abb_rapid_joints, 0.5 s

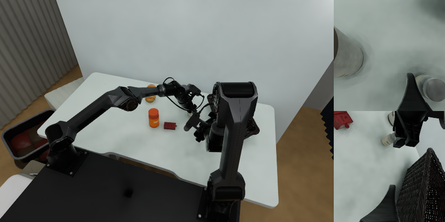R joints 17 111 -17 3 -59 -59, 344 -188 144, 84 21 -50, 54 -41 73, 79. L joints -39 161 -139 4 41 -5, 504 -93 50, 42 -32 -85, -60 -80 1, 47. Camera -296 -210 846, 67 22 -72, 31 -95 1
T_ROB_R: MoveAbsJ [17.1,111.0,-16.9,2.6,-59.1,-59.0], vmax, fine, tool0;
T_ROB_R: g_MoveTo 79.4;
T_ROB_L: MoveAbsJ [-39.0,161.2,-139.2,3.9,41.3,-5.1], vmax, fine, tool0;
T_ROB_L: g_MoveTo 46.5;

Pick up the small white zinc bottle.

T_ROB_R: g_MoveTo 80.3;
T_ROB_L: MoveAbsJ [-39.0,161.0,-138.8,3.9,42.0,-4.2], vmax, fine, tool0;
